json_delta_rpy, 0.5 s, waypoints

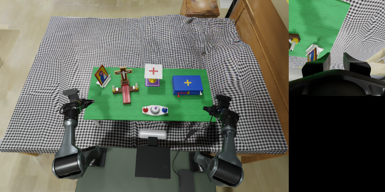R 269 -382 457, 51 -14 -85, 27 96 0, 29. L 267 390 467, 52 19 -83, -33 94 1, 26. Camera -138 21 1347, 47 1 -88, 5 -100 2

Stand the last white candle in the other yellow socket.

{"right": {"position": {"x": -0.1, "y": 0.1, "z": 0.0}, "grip": 0.34}, "left": {"position": {"x": -4.2, "y": 7.1, "z": -6.6}, "rotation": {"roll": -0.7, "pitch": 1.2, "yaw": 0.6}, "grip": 0.32}}
